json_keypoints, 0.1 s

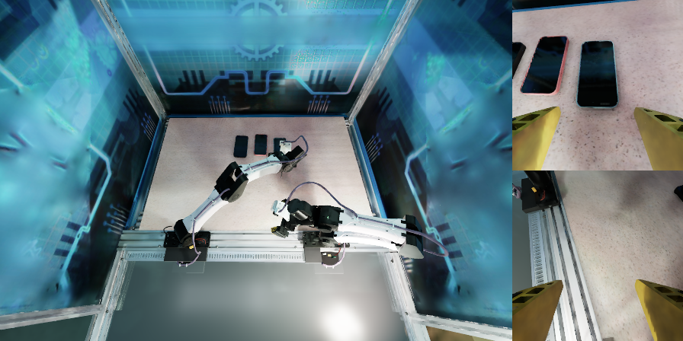R 74 -89 97, 22 65 -73, 94 -33 -1, 92. L 416 -134 46, 71 1 -71, -3 -100 -5, 92. Camera -191 -5 972, 50 1 -87, 0 -100 -1
{"right": {"points": [47.5, -167.4, 184.2, 20.7, -70.6, 97.7, 126.9, -107.6, 96.6]}, "left": {"points": [331.3, -135.4, 130.8, 414.7, -189.8, 43.5, 418.1, -78.1, 48.9]}}

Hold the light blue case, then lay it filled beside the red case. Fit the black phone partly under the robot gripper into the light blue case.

{"right": {"points": [47.4, -167.3, 184.3, 20.6, -70.4, 97.8, 127.0, -107.5, 96.6]}, "left": {"points": [323.5, -129.4, 169.3, 410.9, -185.1, 86.5, 412.6, -72.4, 89.3]}}
